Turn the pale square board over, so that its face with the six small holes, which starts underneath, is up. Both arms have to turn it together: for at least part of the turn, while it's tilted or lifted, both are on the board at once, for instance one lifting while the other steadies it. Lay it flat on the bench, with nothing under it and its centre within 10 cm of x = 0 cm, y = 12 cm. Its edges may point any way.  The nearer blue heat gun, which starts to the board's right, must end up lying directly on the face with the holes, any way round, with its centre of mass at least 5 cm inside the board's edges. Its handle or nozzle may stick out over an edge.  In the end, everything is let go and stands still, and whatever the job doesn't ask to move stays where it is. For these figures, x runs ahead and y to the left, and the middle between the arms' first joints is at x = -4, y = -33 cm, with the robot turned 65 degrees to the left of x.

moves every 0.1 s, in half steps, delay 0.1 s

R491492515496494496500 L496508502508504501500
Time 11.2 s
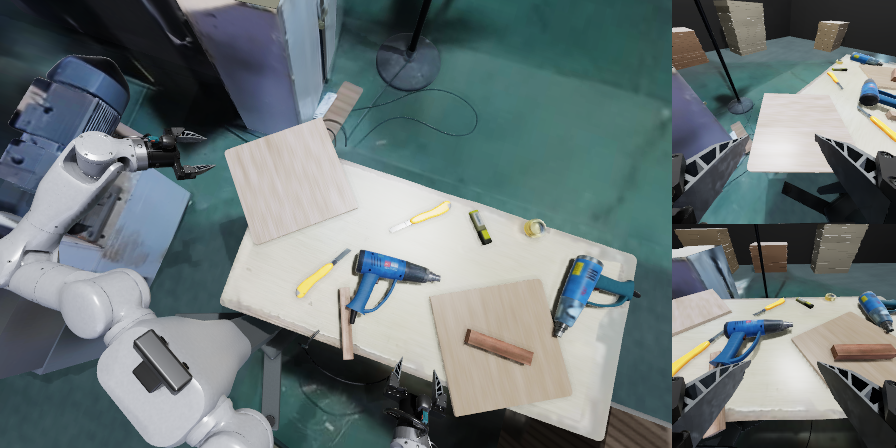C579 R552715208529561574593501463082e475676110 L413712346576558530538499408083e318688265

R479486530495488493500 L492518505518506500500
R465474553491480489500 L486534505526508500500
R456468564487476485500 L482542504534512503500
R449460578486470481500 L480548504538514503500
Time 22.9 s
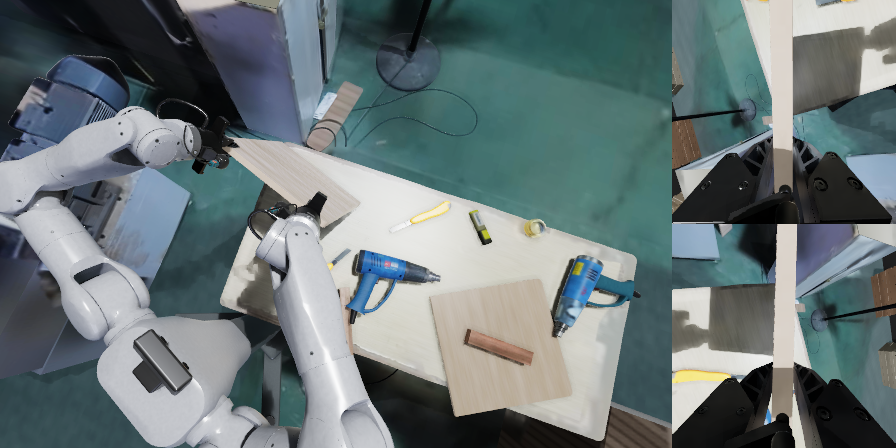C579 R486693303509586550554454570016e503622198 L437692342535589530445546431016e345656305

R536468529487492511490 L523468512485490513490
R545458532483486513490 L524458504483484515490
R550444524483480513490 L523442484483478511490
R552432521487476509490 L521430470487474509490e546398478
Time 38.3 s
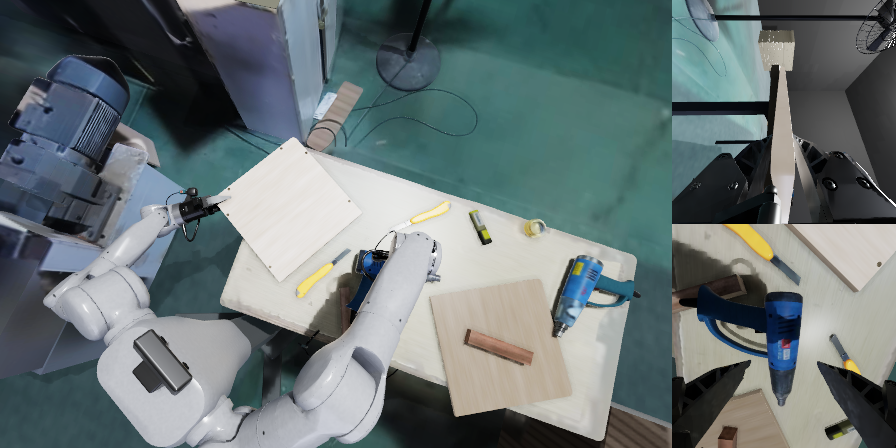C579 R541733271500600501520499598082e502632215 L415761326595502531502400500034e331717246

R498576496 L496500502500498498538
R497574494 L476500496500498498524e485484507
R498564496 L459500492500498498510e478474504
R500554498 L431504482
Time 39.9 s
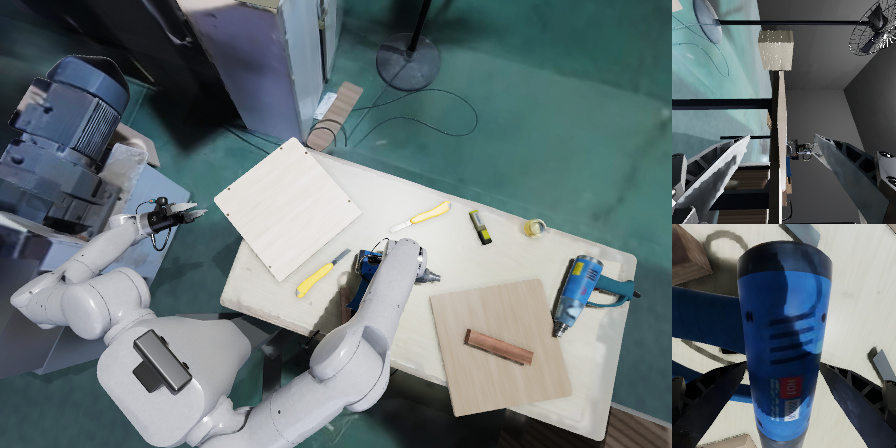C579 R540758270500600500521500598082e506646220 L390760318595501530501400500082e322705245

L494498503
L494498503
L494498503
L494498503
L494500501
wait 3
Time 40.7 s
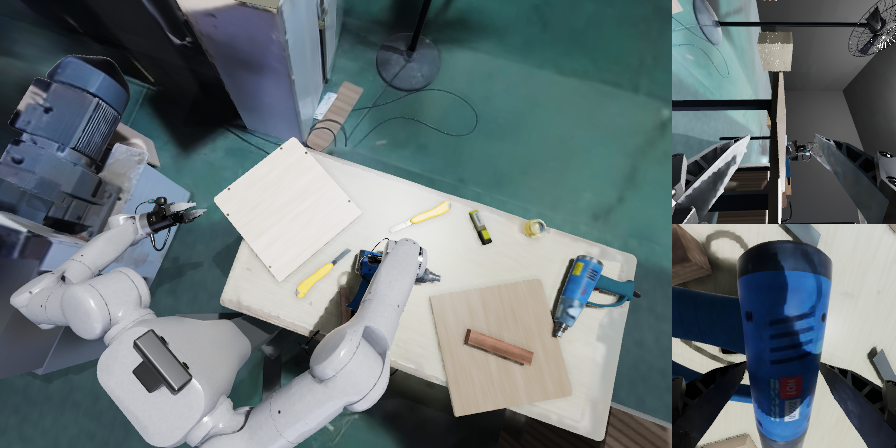C579 R540759270500600500521500598082e506646220 L389760318595501531501400500082e322705245

R500500500500500500460
R500500500500500500460
R500500500500500500460
R500500500500500500460
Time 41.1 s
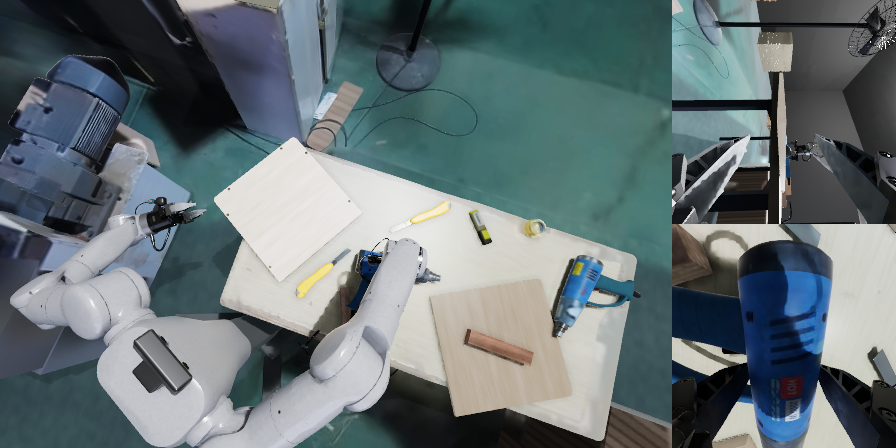C579 R540759270500600500521500598068e506646220 L389760318595501531501400500082e322705245

R500500500500500500460
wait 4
R500486500
R500472500
R499448506
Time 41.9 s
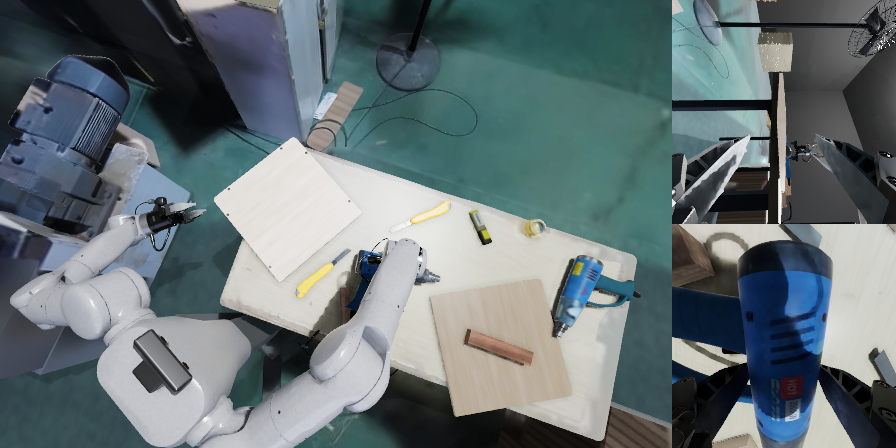C579 R540758269500600499521501598068e506645220 L389760318595501531501400500082e322705245

R497432514
R490430521
R486436525
R486452523
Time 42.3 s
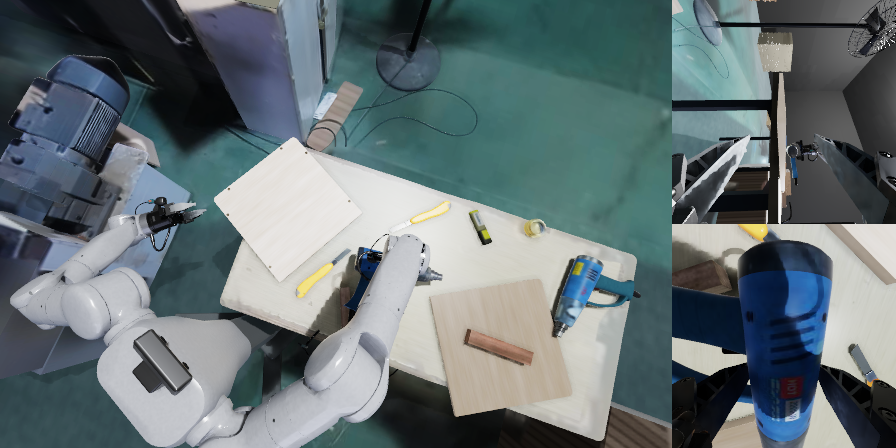C579 R538747271499600499522501598068e504639218 L389760318595501531501400500082e322705245

R488464519
R495480510
R499488506
R502492504
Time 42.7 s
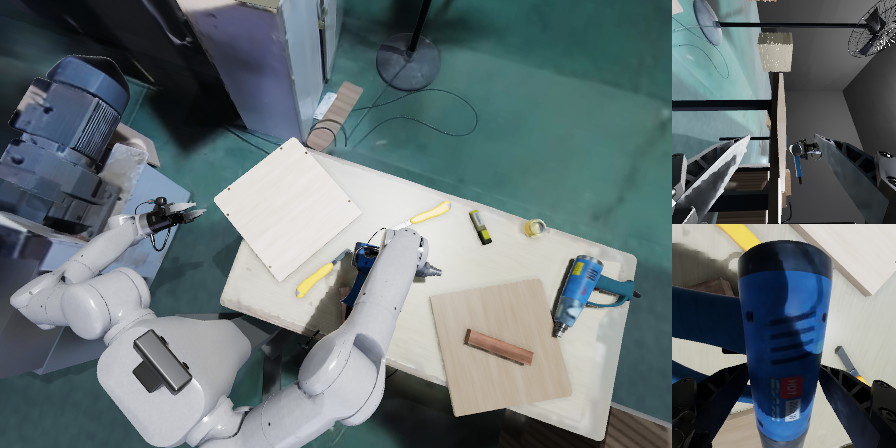C579 R536742274500600500521500598068e502636218 L389760318595501531501400500082e322705245

R502492504
R502494504
R502494504
R502492504
R502492504
R502494504
R502494504
R502494504
R502494504
R502494504
R480494516502496500490
R460496527504492500490
R426498542504488500490
R409498550504484500490
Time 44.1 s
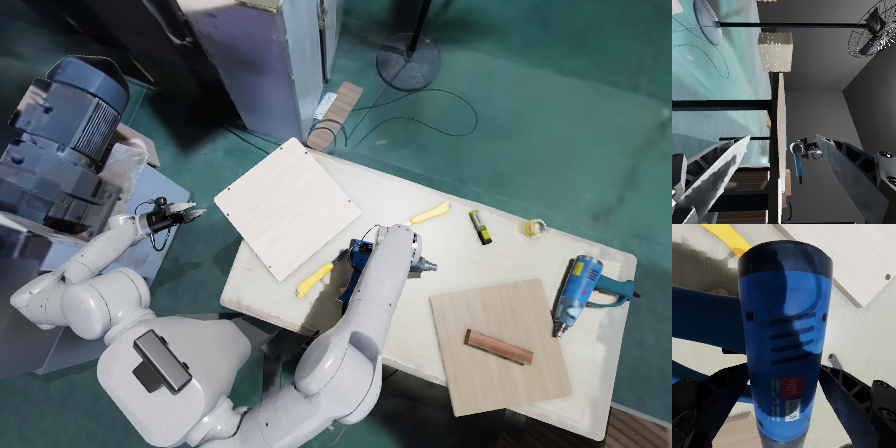C579 R531741277500600502518499598068e500635220 L389760318595501531501400500082e322705245

R392498563506480501490
R388498562508480499490
R382498564508478501490e470496523
R382498564506478501490e472504526
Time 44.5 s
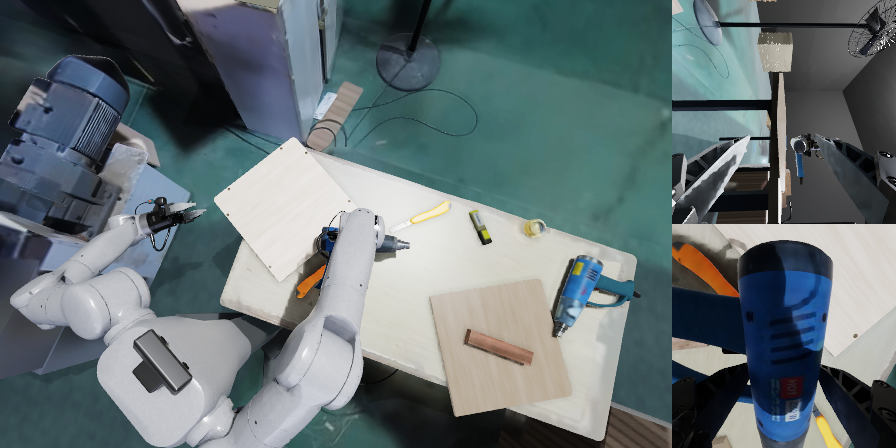C579 R510741290500600507505493600068e493633225 L389760318595501531501400500082e322705245

R382500564506478501490
R382504564506478501490
R384502566508478501490
R384502566508480501490
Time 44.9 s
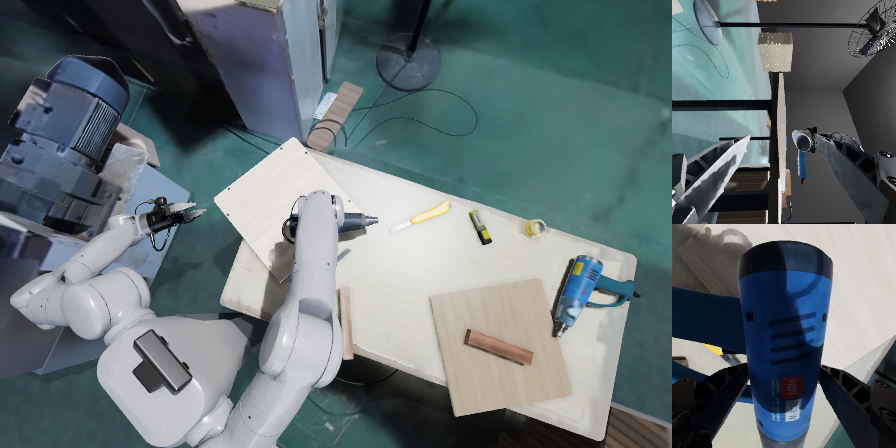C579 R487740303498599511490489599068e486634231 L389760318595501531501400500082e322705245

R390514561506482501490e473540536
R397526555506482501490e481552536
R427544534504488504490
R460556517502494502490
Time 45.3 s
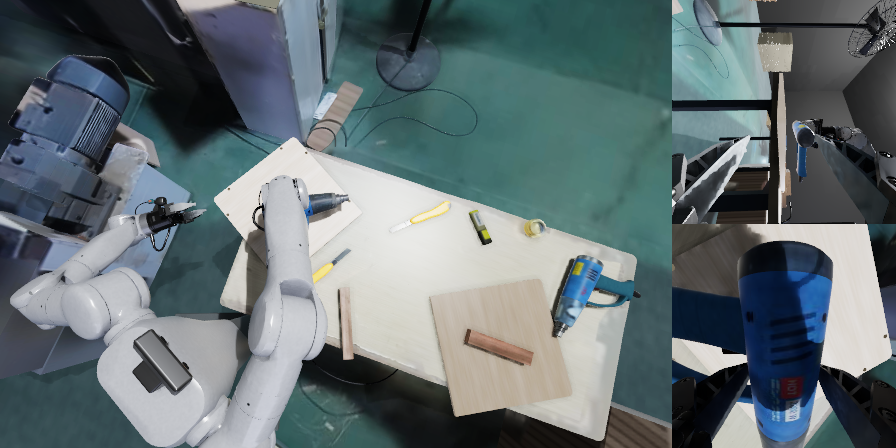C579 R467743314497599516478484596068e480641238 L389760318595501531501400500082e322705245

R488552503
R494540499e517540508
R500530500e524536502
R496524500
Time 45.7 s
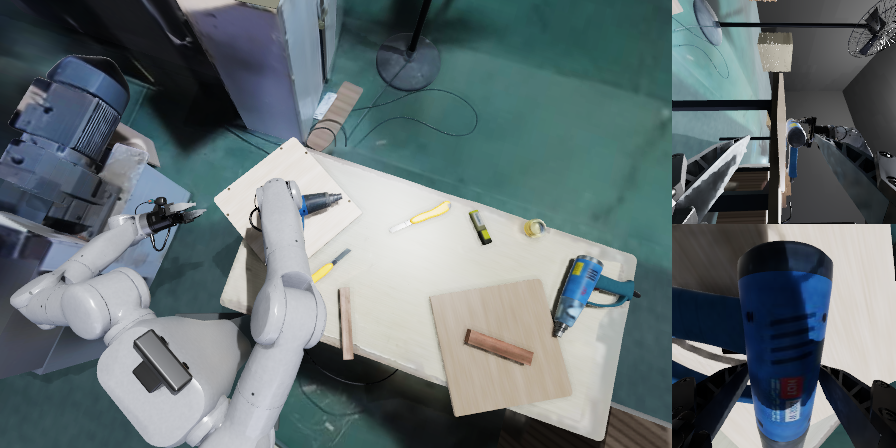C579 R464753316497599516476483596068e480648241 L389760318595501531501400500082e322705245

R498514500
R500504500
hold
hold
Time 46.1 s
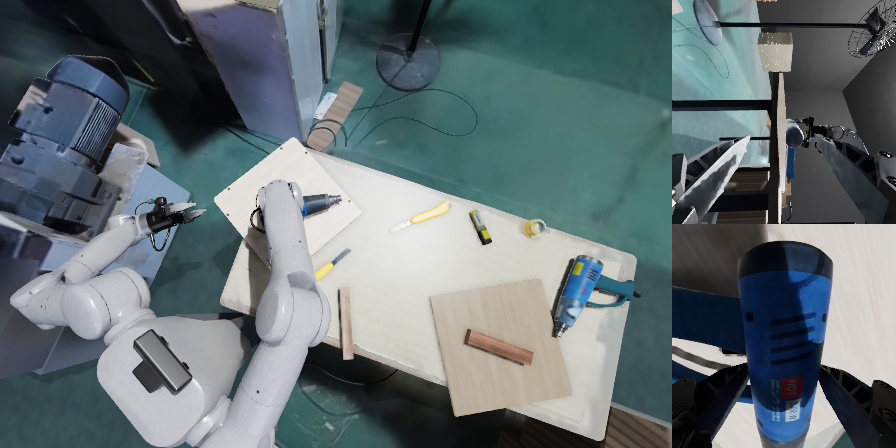C579 R464754316496599516476483596068e481651241 L389760318595501531501400500082e322705245

R502500500500500500515
R502500500500500500515
R502500500500500500513
hold
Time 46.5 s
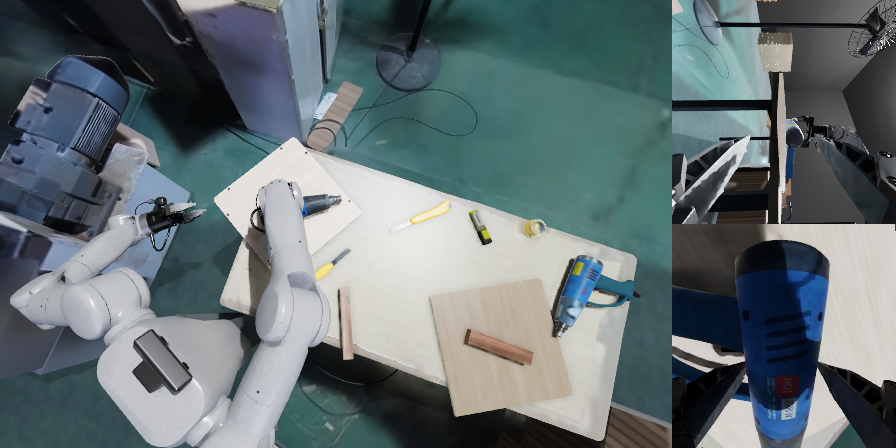C579 R464754316496599516476483596081e481651241 L389760318595501531501400500082e322705245

hold
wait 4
R500484496
R501464492
R503432492
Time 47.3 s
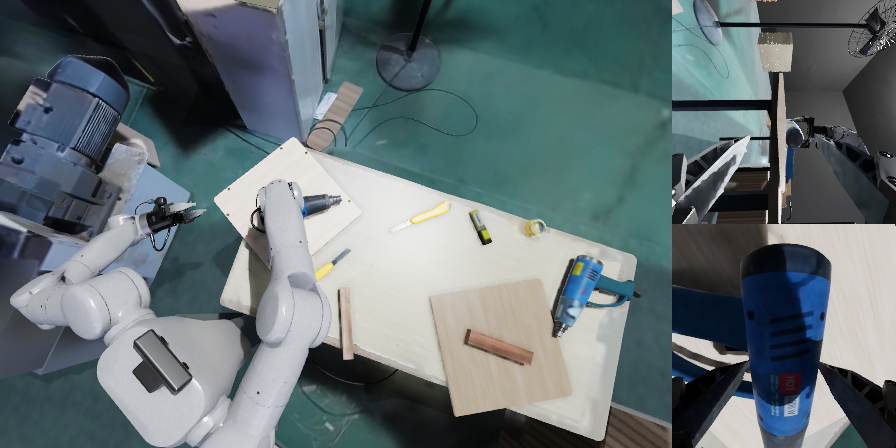C579 R464752315496599516476484596082e482649240 L389760318595501531501400500082e322705245

R505412488e523454470
R510402479e532444459
R513400467
R520416456
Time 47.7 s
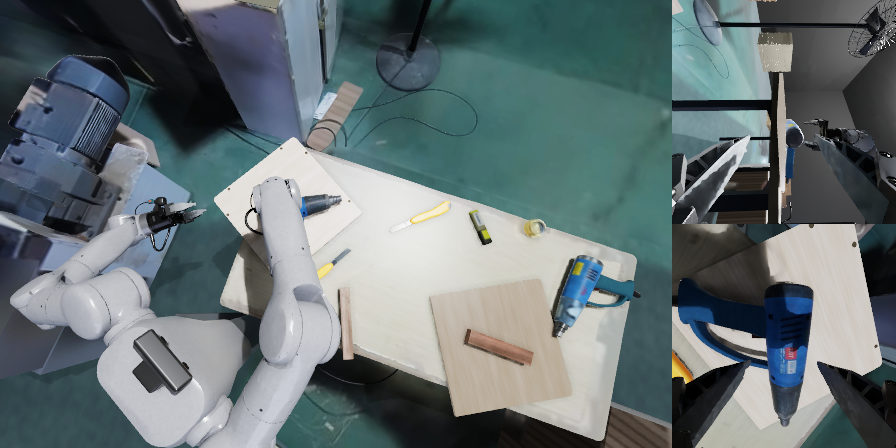C579 R465736311496599515476484596082e486639234 L389760318595501531501400500082e322705245

R524434450
R520454458
R515466469
R507482485
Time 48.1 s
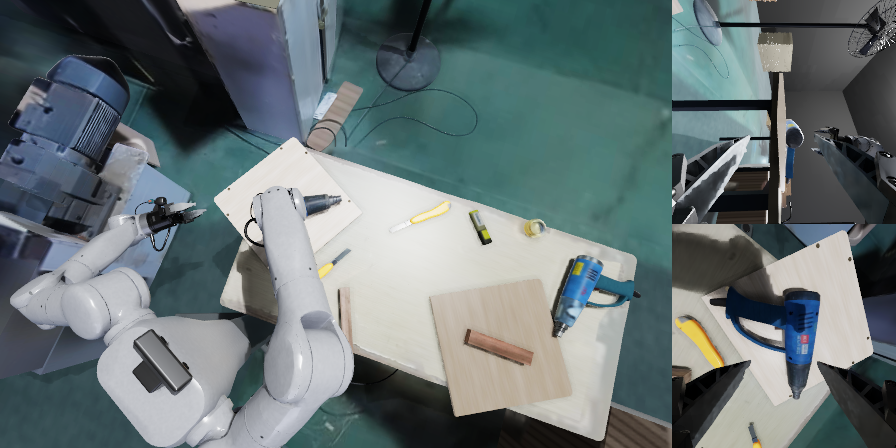C579 R469725302496599516476484596082e490630225 L389760318595501531501400500082e322705245

R502492496
hold
hold
hold
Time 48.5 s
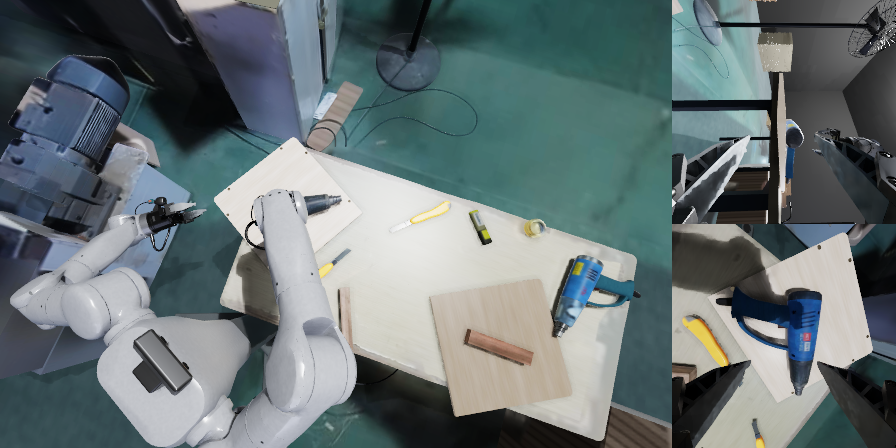C579 R469723301496599516476483596082e491628223 L389760318595501531501400500082e322705245

hold
hold
hold
hold
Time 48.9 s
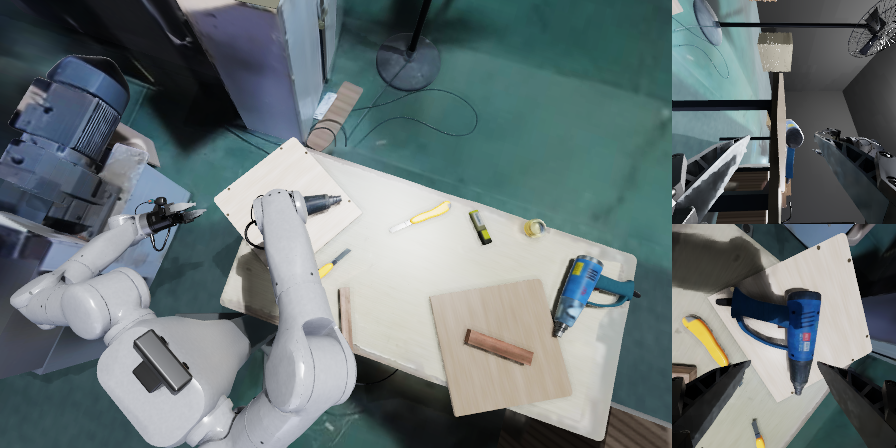C579 R469723301496599516476483596082e491628223 L389760318595501531501400500082e322705245

hold
hold
hold
hold
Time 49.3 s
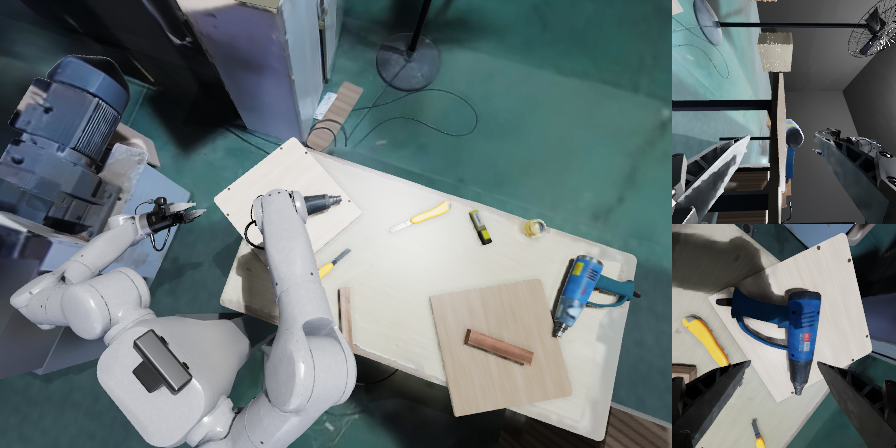C579 R469723301496599516476483596082e491628223 L389760318595501531501400500082e322705245

hold
hold
hold
hold
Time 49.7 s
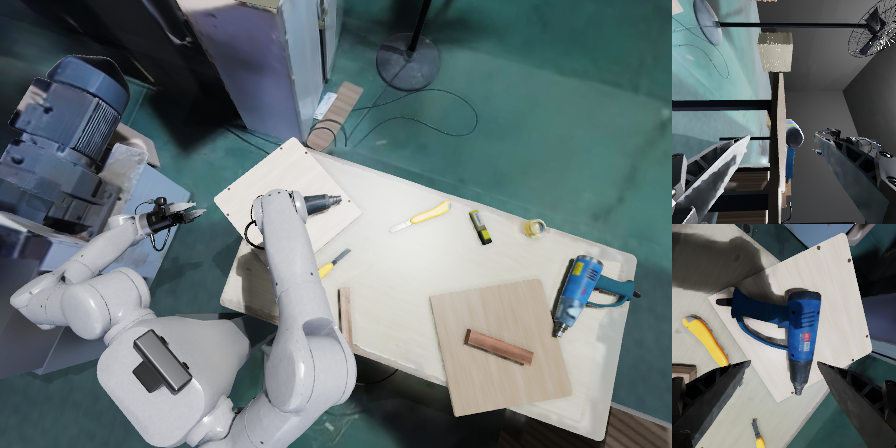C579 R469723301496599516476483596082e491628223 L389760318595501531501400500082e322705245

done
